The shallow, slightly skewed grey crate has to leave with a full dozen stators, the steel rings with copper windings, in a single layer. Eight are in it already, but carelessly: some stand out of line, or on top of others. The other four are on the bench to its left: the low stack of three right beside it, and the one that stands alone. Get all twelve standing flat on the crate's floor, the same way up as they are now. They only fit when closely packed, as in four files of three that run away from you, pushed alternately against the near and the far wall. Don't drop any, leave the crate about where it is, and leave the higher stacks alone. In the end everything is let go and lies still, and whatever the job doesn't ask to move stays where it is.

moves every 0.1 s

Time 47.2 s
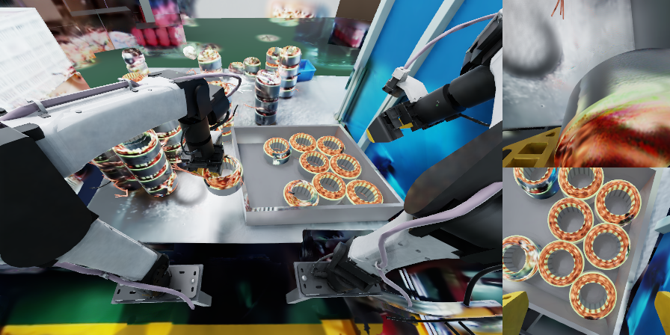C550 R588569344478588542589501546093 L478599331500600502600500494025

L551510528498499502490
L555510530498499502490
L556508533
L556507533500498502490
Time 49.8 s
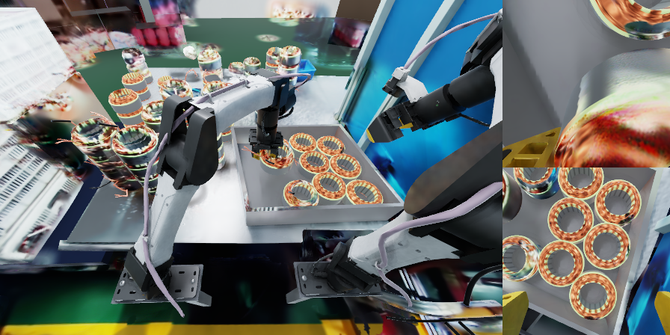C550 R588569344478588542589501546093 L516611356500600500600500493025

L494533494498501503490
L503528494498501503490
L513522497
L524521500
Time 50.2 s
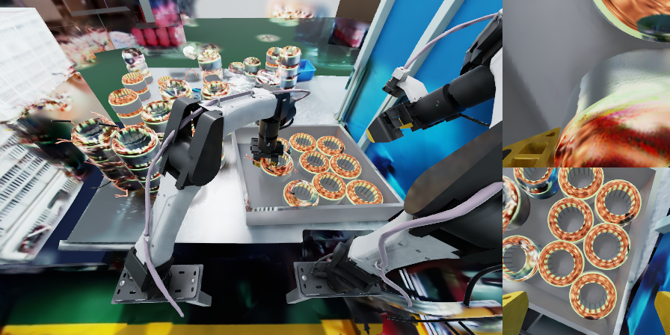C550 R588569344478588542589501546093 L518619355498600499600502492025

L531524504
L530522505
L526518505
L517517504
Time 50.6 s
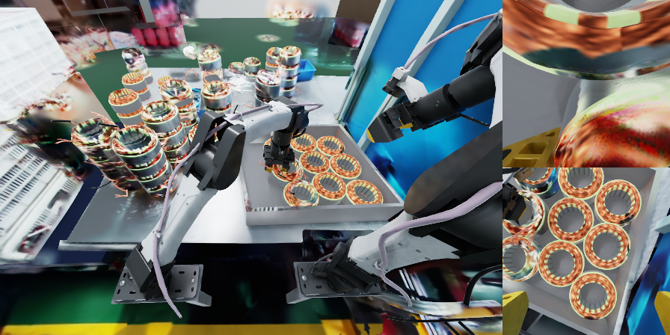C550 R588569344478588542589501546093 L528628356497600498600503491025

L510519503
L504519502
L503524501
L502524501
L502524500
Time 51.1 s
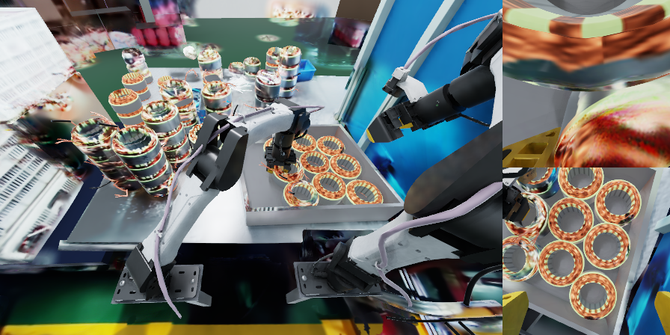C550 R588569344478588542589501546093 L529629356497600498600503492025

L502524500
L502524500
L502524500
L502524501
L502524500
L502524500
L501511500500499500518
L500499500501500500518
L500499500500500500515
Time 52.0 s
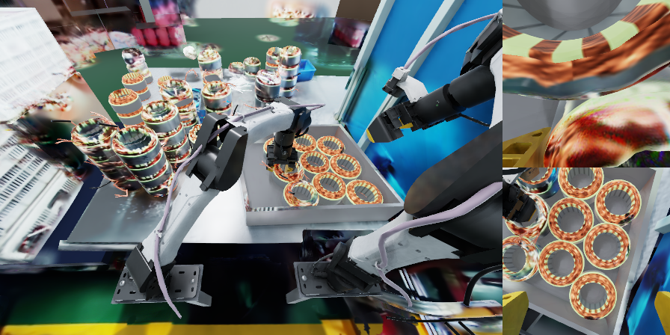C550 R588569344478588542589501546093 L531627358501600501600499492042

L492503495499500504500
L492500495499500504500
L492494495500500505500
L490482496501502504500
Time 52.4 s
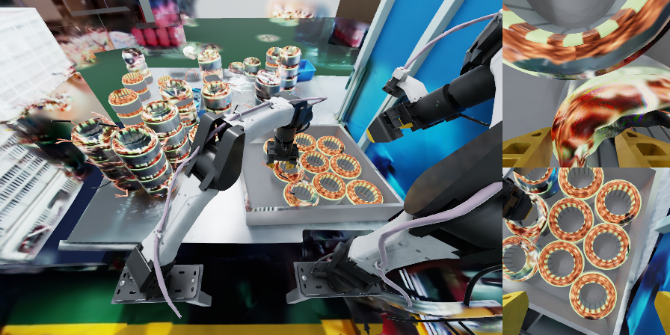C550 R588569344478588542589501546093 L532622358502600502600498492042

L487474499503503504500
L475473505505511505500
L463477512506518506500
L446480518506527507500
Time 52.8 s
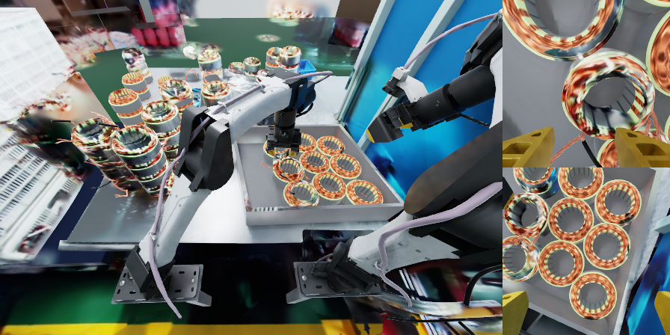C550 R588569344478588542589501546093 L530605359510599510598492481042

L430484523506532509500
L421489523506538509500
L420493517505543509500
L421500508504548508500
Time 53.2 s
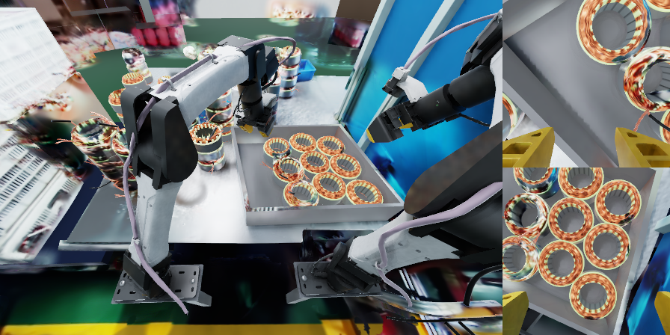C550 R588569344478588542589501546093 L507590368516597521587496450042

L422505503502551507500
L424514497500551506506
L428520493498551505506
L440527487495546505500
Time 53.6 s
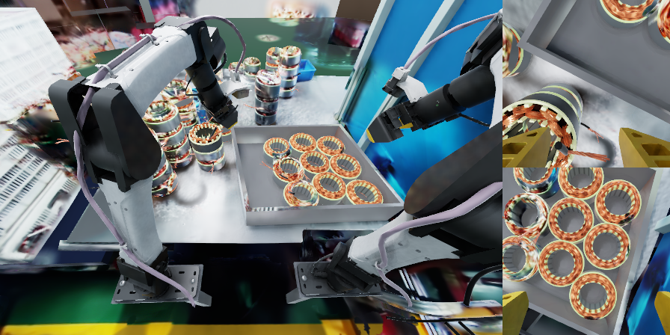C550 R588569344478588542589501546093 L483583370524595520558503419048

L452530486495541503500
L466531486494532503500
L474531486493525503500
L484530487492517503500
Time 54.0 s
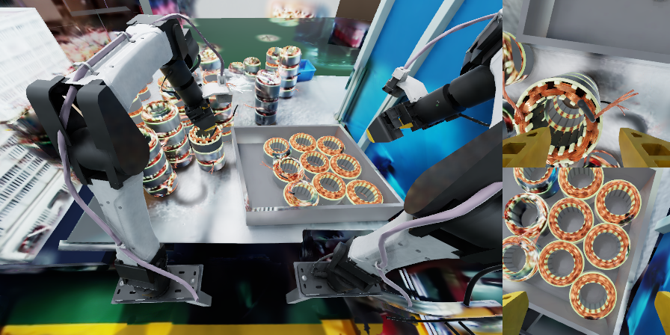C550 R588569344478588542589501546093 L473583369529594515532506405048

L489530489491510503500
L491530490490505503500
L491530490490503503500
L491530490490501503500
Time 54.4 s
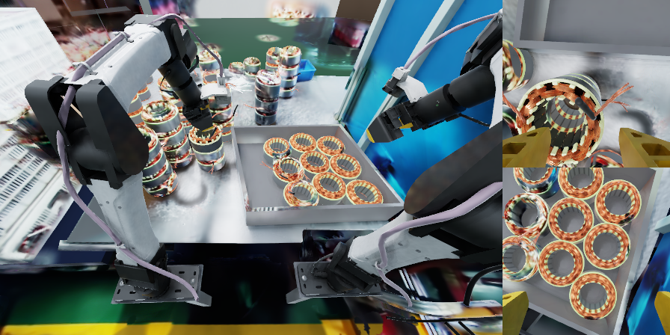C550 R588569344478588542589501546093 L473583368530594514526506404048

L491530490489500503500
L492526492491500503500
L495520495493500502500
L497516497495500502500
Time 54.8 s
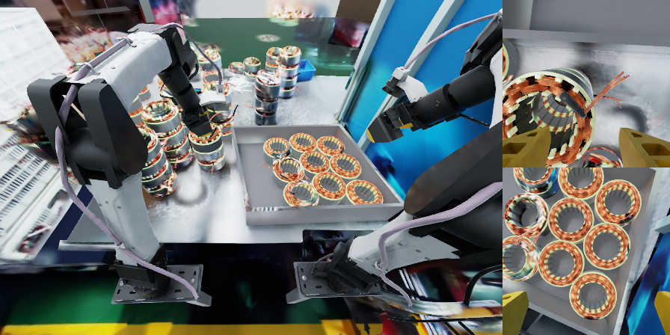C550 R588569344478588542589501546093 L471588366529595509525501403048

L498511500497500502500
L498509501497500501500
L498507501
L498505501
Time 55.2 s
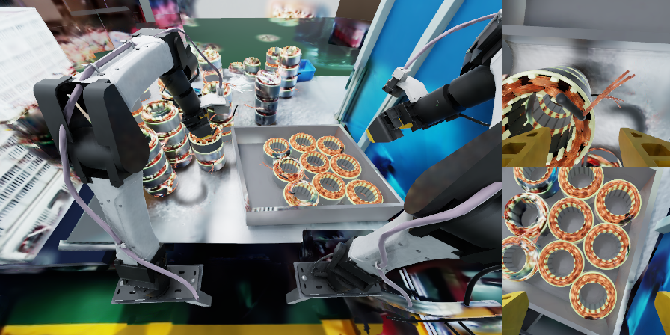C550 R588569344478588542589501546093 L471590366529596506525499403048

hold
hold
hold
L500509503500499501500
L499518505
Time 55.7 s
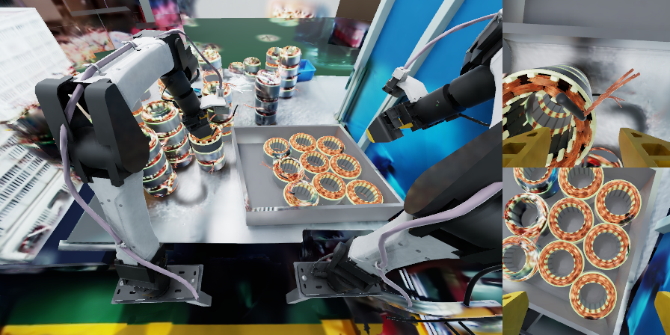C550 R588569344478588542589501546093 L471591366528596506525499403048

L499530504
L499535502
L499529499
L500520499
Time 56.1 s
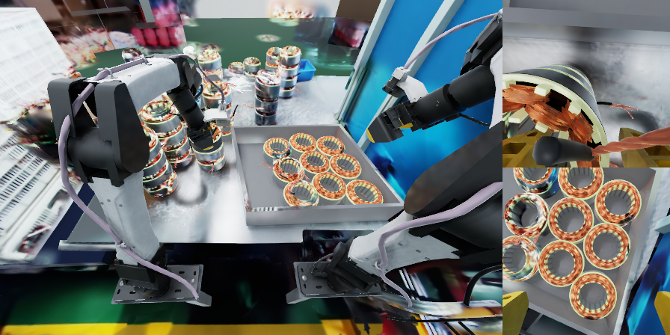C550 R588569344478588542589501546093 L470602367527596505525498403048

L500508500
hold
hold
L500497501
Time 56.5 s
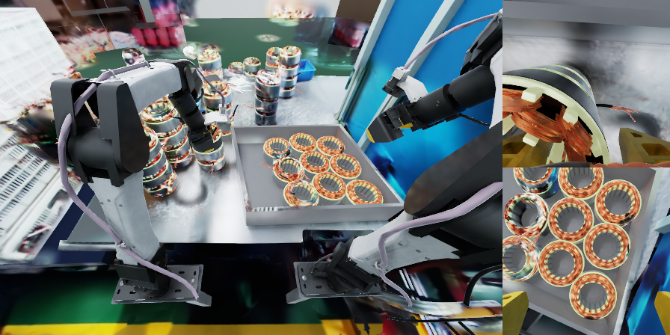C550 R588569344478588542589501546093 L470605367527596504525497403048

L500497501
L500497500
L500496500
L501496500
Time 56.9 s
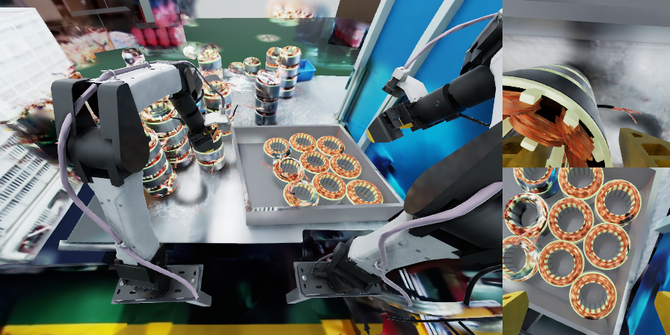C550 R588569344478588542589501546093 L470606367527596504525497403048

L501495501
L500495500
L500495500
L501495500
L501496500
hold
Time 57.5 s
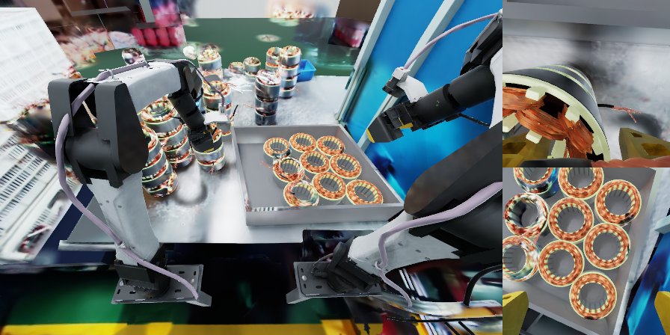C550 R588569344478588542589501546093 L470604367527596505526498403048

hold
hold
L500500500500500500460
L500500500500500500460
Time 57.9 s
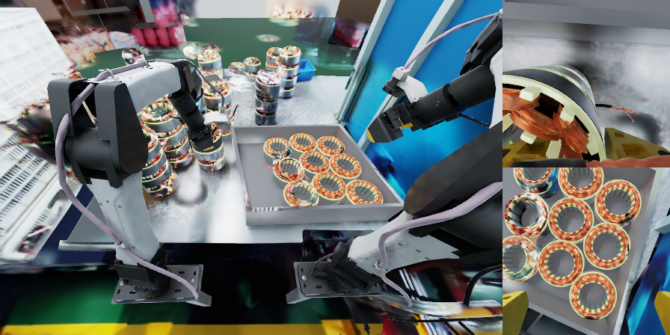C550 R588569344478588542589501546093 L470604367527596505526497403027

L500500501501500500473
L501499502501500500473
L501499502501500500473
L500488502500500502490
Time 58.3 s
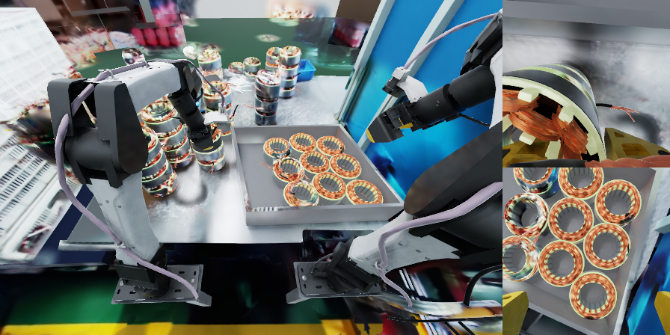C550 R588569344478588542589501546093 L470604367527596505526497404027

L500478502500501504490
L500471505501501505490
L501467512505501505490
L504471517508501503490
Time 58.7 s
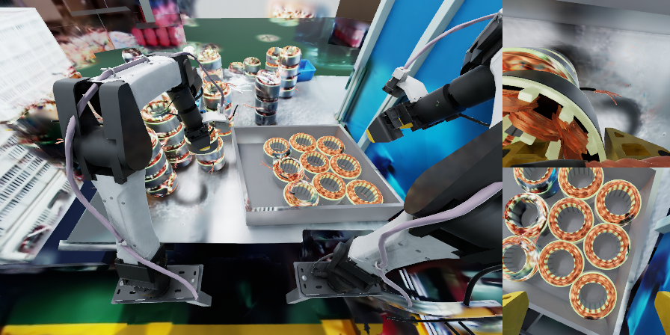C550 R588569344478588542589501546093 L468602363521598495528489405027

L507473518511502500490
L508474517511502499490
L508475515511502498490
L508475515511503498490
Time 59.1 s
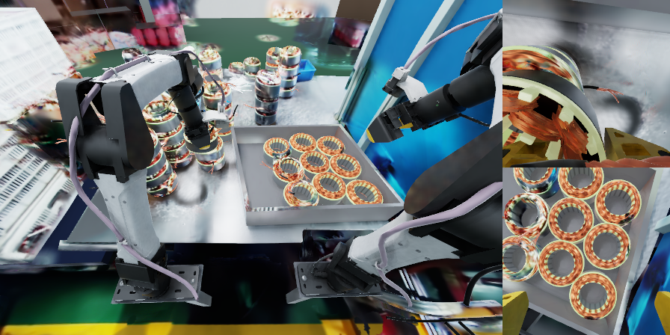C550 R588569344478588542589501546093 L468602363520598495529490405027

L508475515510503498490
L507476514510503498490
L505481511508502498490
L503489505505501499490
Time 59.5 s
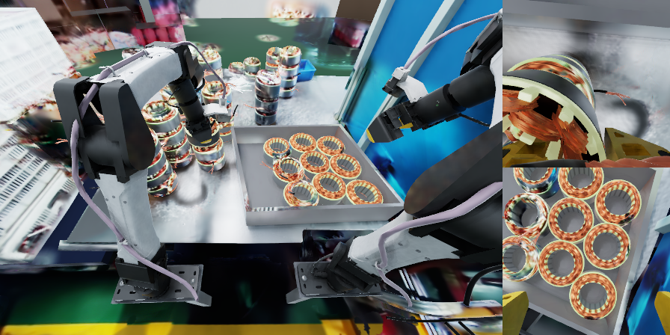C550 R588569344478588542589501546093 L469597367521598501527496404027

L501493502503501499490
L501494502
L510494504503501498490
L520494505503501497490
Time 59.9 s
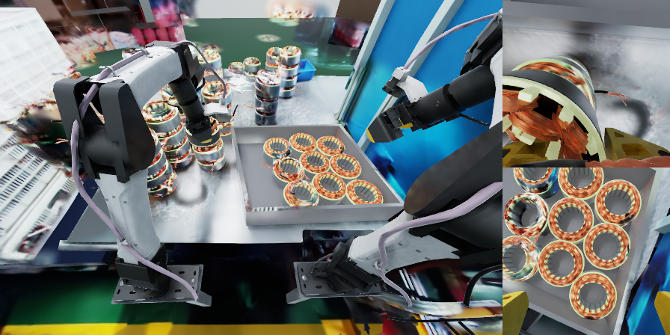C550 R588569344478588542589501546093 L470597367521598502526497404027

L539495507503501495490
L554498509502501494490
L565503510500501492490
L571508511498500491490
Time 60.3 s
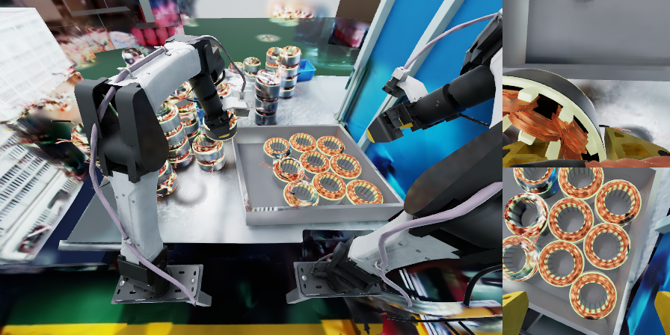C550 R588569344478588542589501546093 L487594371525596507521502402027

L568511510497499491490
L565510511497498491490
L552515510497497495490
L541520509497497499490
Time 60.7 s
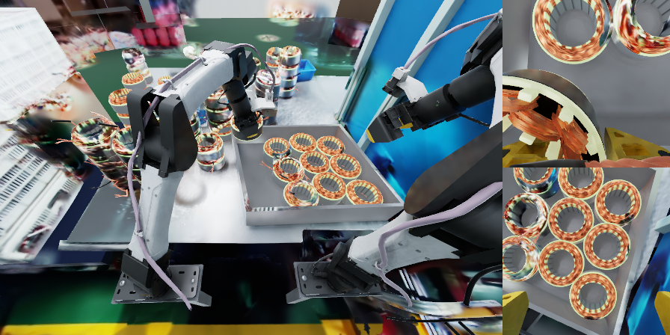C550 R588569344478588542589501546093 L508597374532595506518501402027

L523531505496496505490
L510539504496496510490
L499537504497496511490
L494530506498496510490
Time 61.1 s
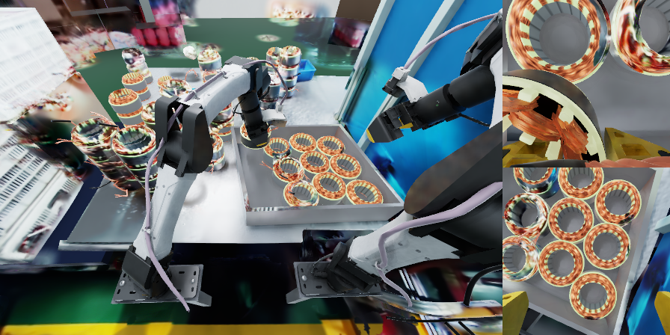C550 R588569344478588542589501546093 L514607374526597501518496402027

L493518506500496507490
L494509506501497505490
L495506504501497504490
L496505504501498503490
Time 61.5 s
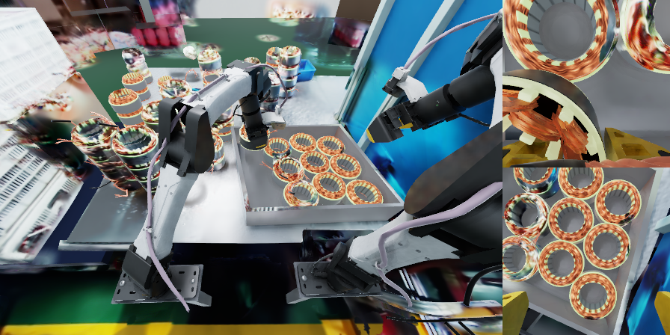C550 R588569344478588542589501546093 L513609374523597502520497402027

L496505504501498503490
L497505503500498503490
L497505503500498502490
L498505502
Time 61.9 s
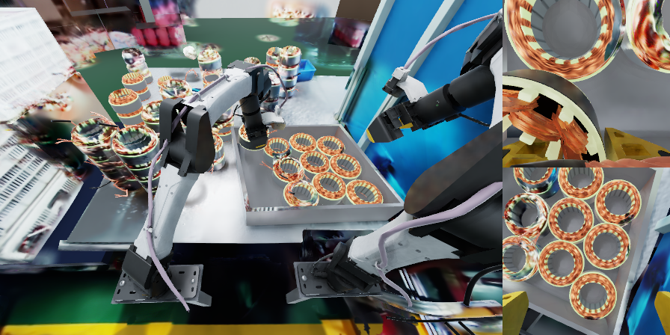C550 R588569344478588542589501546093 L513609375522598503521498402027

L498503500
L498503500
L498503499
L499503499
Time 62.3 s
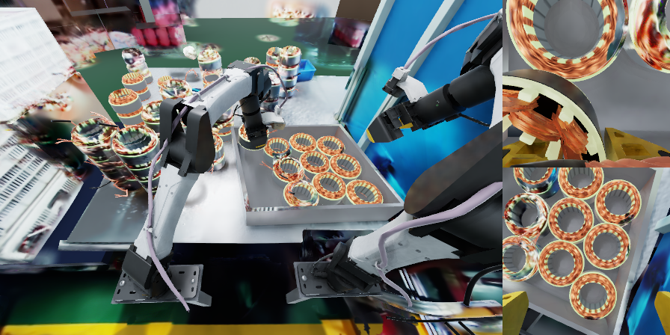C550 R588569344478588542589501546093 L513609375521598503521499402027

L499503499
L498503498
L498503498
L493505504
L488507511
L484510517
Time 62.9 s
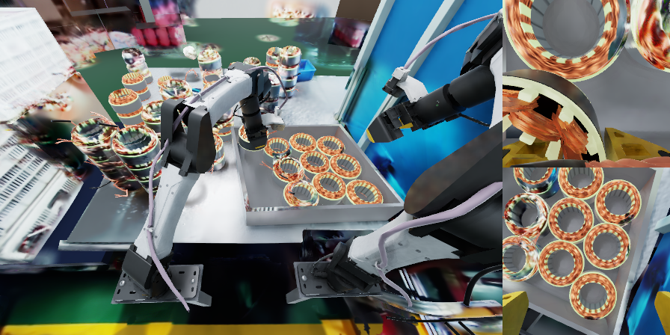C550 R588569344478588542589501546093 L512612376520598502521497402027

L480509523
L483506521
L489505515503501499490
L490508511503500500490
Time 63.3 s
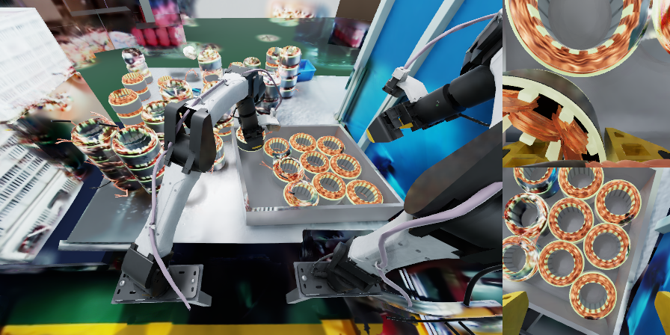C550 R588569344478588542589501546094 L510615378522598499521495402027

L489512511
L490517510503500501490
L491515509504500500490
L490516510505500500490
